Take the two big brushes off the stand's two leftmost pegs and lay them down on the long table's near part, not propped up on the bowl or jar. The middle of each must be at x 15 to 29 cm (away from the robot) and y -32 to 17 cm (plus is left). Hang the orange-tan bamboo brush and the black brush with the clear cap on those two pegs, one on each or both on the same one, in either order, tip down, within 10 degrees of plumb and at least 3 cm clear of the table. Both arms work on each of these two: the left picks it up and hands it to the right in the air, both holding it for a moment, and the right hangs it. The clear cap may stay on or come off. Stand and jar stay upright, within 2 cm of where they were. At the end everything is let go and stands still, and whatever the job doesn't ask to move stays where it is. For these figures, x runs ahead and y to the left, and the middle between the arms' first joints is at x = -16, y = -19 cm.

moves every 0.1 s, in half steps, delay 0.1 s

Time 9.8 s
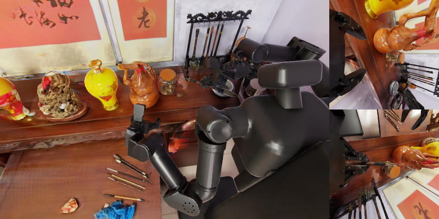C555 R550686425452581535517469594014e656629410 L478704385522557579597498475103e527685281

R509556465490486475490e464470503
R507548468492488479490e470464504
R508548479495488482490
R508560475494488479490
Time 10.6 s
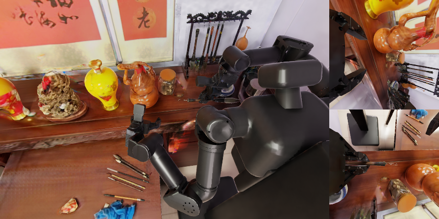C555 R552710413472594518493479598014e642626410 L478704385522557579597498475103e527685281

R507548489497494492490
R505550488496498494490
R502556494496498494490
R505558488494496494490
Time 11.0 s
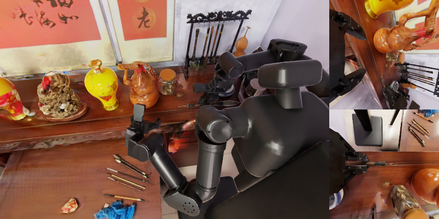C555 R553721412476596515489482598014e639628410 L478704385522557579597498475103e527685281

R504532494
R502524496
R500524498
R502518494500500498518
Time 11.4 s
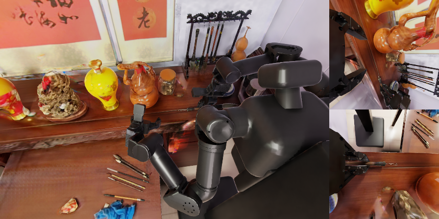C555 R553726412477596515488482598014e637631409 L478704385522557579597498475103e527685281

R502508496500500498518
R502504496500500500516
R504504498498500500507
R502502496
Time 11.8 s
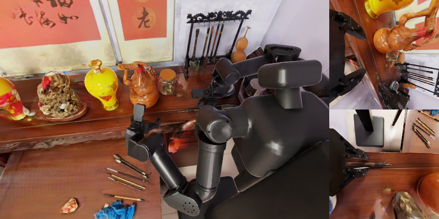C555 R553727411477596514488483598030e637632409 L478704385522557579597498475103e527685281

hold
hold
hold
R502488498
R502476496
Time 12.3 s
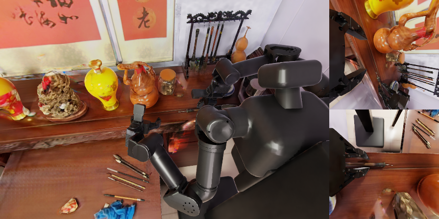C555 R553727411477596514488483598031e637632409 L478704385522557579597498475103e527685281

R498466500
R498466500
R498478500
R498492502
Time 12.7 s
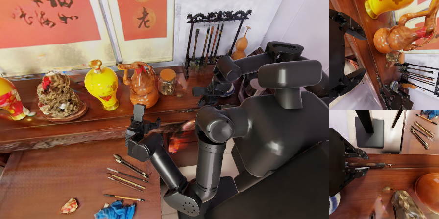C555 R553722410477596514488483598031e638629409 L478704385522557579597498475103e527685281

hold
hold
R500466504504504506500
R499436508507508513500
R496424530512512521500
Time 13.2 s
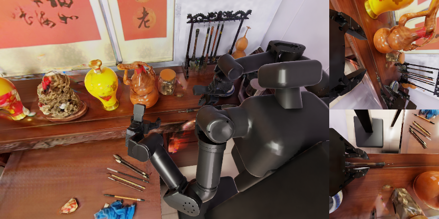C555 R553716411474595517492480598031e642629410 L478704385522557579597498475103e527685281

R494428546514516527500
R496446556514518531500
R495460558514518531500
R500470556514518531500
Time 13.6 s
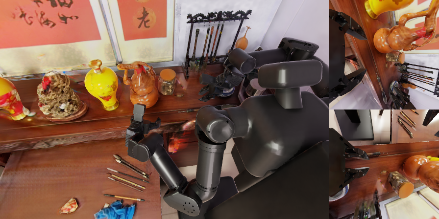C555 R552704423458585532509469595031e654629410 L478704385522557579597498475103e527685281

R498468556514518531500
R500470556512518531500
R498470556512518531500
R500472556512518529500
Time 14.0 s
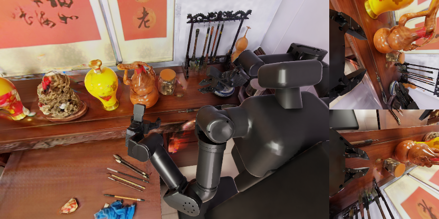C555 R551696436445569547530463588031e665635408 L478704385522557579597498475103e527685281

R498472556512518529500
R498470556514518531500
R500472556514518531500
R500474554512518529500
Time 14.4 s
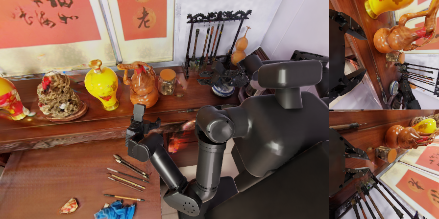C555 R550687450438547563551463578031e672643405 L478704385522557579597498475103e527685281

R500474556512518529500
R499474558512520531500
R501476560512520531500
R499476558512518529500
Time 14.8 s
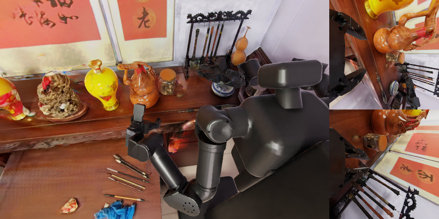C555 R550681461439528574567469567031e673650402 L478704385522557579597498475103e527685281

R499476558512518529500
R499476560514518529500
R499476560514518529500
R497476560512520531500
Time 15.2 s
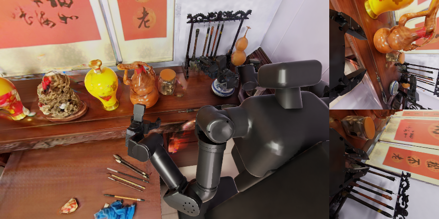C555 R550673476447504585583480553031e667659399 L478704385522557579597498475103e527685281

R498478556512518529500
R499490534507510517500
R502494530505510514500
R499482532507510517500
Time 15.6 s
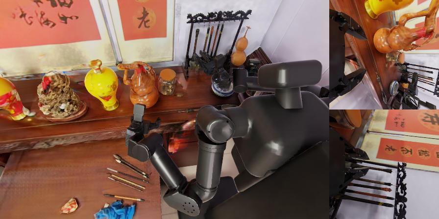C555 R549669483454492589589488545031e660663398 L478704385522557579597498475103e527685281

R498488528505510514500
R500490526505508512500
R499496514503504508500
R501498512504504506500
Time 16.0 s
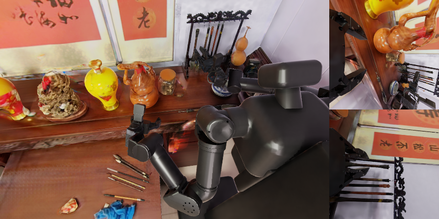C555 R549667488460485590592495540031e653666397 L478704385522557579597498475103e527685281

R501494512504504506500
R499494514502504506500
R499492514504504506500
R499492512504504506500
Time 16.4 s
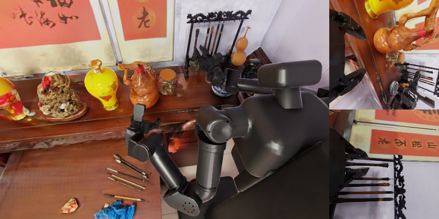C555 R549665491463481591593498537031e649667396 L478704385522557579597498475103e527685281

R499496512502504506500
R499498508
hold
hold
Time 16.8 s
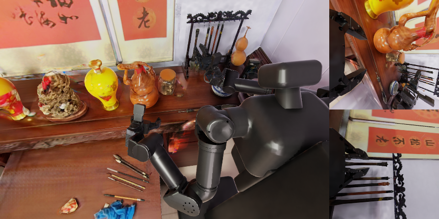C555 R549665492465480592594500535031e646667396 L478704385522557579597498475103e527685281

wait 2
R497500512
R494500524
R494498528
R492496525
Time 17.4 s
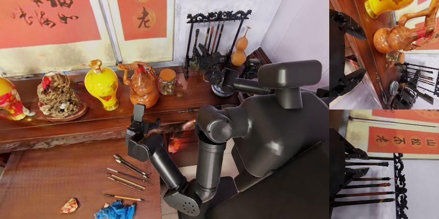C555 R548665496465480591593500536031e644667396 L478704385522557579597498475103e527685281

R495496518
R497496514
R497496516
R495496516
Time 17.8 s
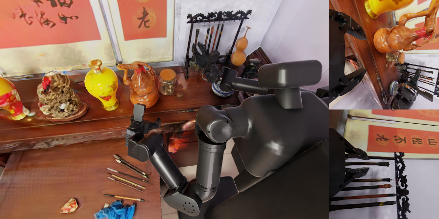C555 R547665499465480591593500536031e640666396 L478704385522557579597498475103e527685281

R497496514
R499496508500500500468
R502496504500500500468
R500496502500500500478
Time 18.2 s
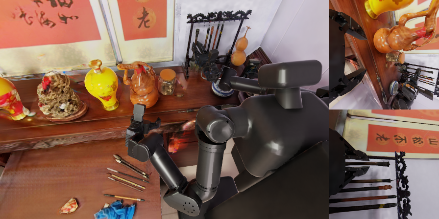C555 R546665500465480591593500536013e638665396 L478704385522557579597498475103e527685281

R500498502502500500488
R500498502502500500488
R500498500500500500488
R500494500
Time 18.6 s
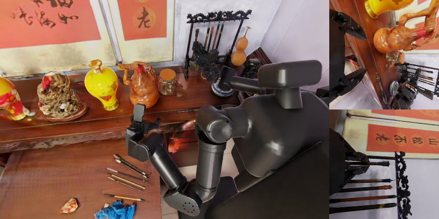C555 R546665500465479591593500536013e638665396 L478704385522557579597498475103e527685281

R500488500
R502490500
R500496500e500490506
R500500502e498492506
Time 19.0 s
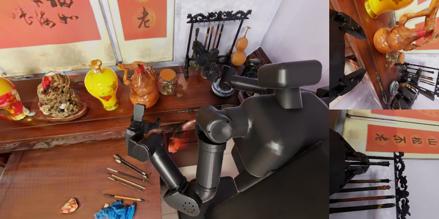C555 R546664500465480592593501536013e639665397 L478704385522557579597498475103e527685281

hold
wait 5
R498500500
R496500500
R496500498
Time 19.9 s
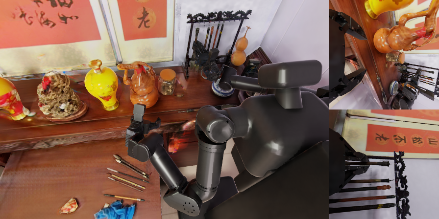C555 R546664500465479591593500536013e639664397 L478704385522557579597498475103e527685281

hold
R498502496
R499502492
R499502490
R499504490
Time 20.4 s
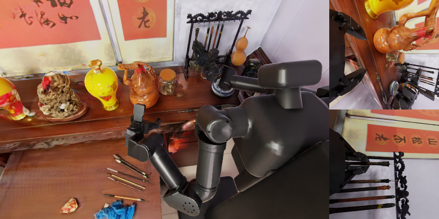C555 R546664499465479591593500535013e639664397 L478704385522557579597498475103e527685281

R501504490
R501504488
R503504488
R505504490
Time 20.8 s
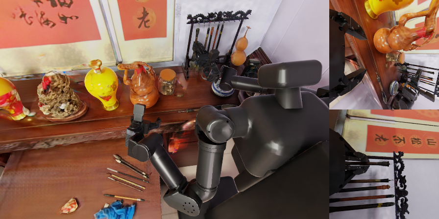C555 R546663497465479591593500536013e641664397 L478704385522557579597498475103e527685281

R504504494e508494505
R502504498e502492504
hold
hold
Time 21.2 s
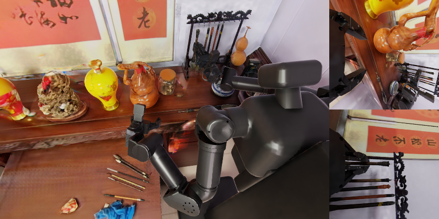C555 R546664497465479591593500536013e642664398 L478704385522557579597498475103e527685281

hold
hold
R500502502
R498504504
R498504502
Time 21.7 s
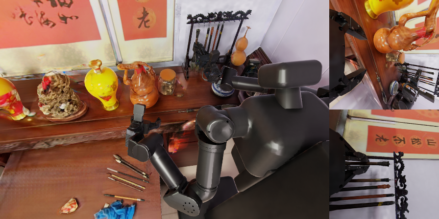C555 R547664497465479591593500536013e642664398 L478704385522557579597498475103e527685281

R500502498
R500502494
R501504492
R499504492
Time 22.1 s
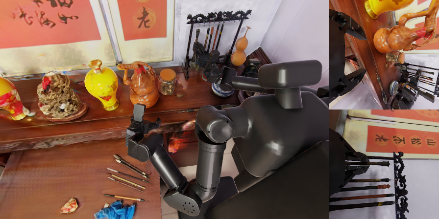C555 R547664497465479591593500536013e642664398 L478704385522557579597498475103e527685281

R499506492
R501506490
R503506490
R505504490
